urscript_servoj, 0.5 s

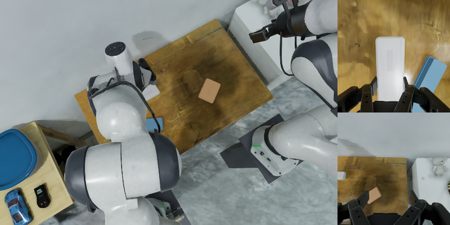R joints -5 -63 -5 -162 -1 126 -10, 352 -353 392, 47 0 -88, 3 -100 2, 87. L joints -33 22 10 -125 -11 134 75, 465 93 59, -21 -1 -98, -98 -1 21, 56. Camera 125 140 1103, 20 -12 -97, -51 -86 0
servoj([-0.0880, -1.0989, -0.0955, -2.8190, -0.0176, 2.1934, -0.1821]) # right
rq_move(2) # right
servoj([-0.5816, 0.3778, 0.1812, -2.1798, -0.1971, 2.3432, 1.3118]) # left
rq_move(92) # left

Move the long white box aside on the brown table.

servoj([-0.5778, 0.4141, 0.1773, -2.1441, -0.2026, 2.3433, 1.3163]) # left
rq_move(209) # left
